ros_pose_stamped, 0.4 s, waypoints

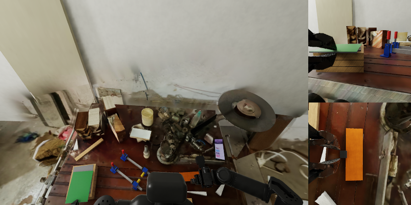R 261 -236 70, 20 3 -98, 13 -99 0, 25. L 86 521 75, 96 15 -23, -23 -3 -97, 8. Camera -92 34 1226, 68 4 -74, 7 -100 1
right_pose: {position: {x: 0.2613, y: -0.2361, z: 0.0696}, orientation: {x: -0.993, y: -0.067, z: -0.100, w: 0.008}}
right_gripper: {position: 0.0249}
left_pose: {position: {x: 0.0864, y: 0.5214, z: 0.0751}, orientation: {x: -0.594, y: 0.512, z: -0.403, w: 0.471}}
left_gripper: {position: 0.0080}

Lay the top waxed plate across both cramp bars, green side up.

right_pose: {position: {x: 0.2613, y: -0.2362, z: 0.0697}, orientation: {x: -0.993, y: -0.067, z: -0.101, w: 0.008}}
right_gripper: {position: 0.0254}
left_pose: {position: {x: 0.0906, y: 0.5219, z: 0.1367}, orientation: {x: -0.597, y: 0.511, z: -0.404, w: 0.469}}
left_gripper: {position: 0.0000}
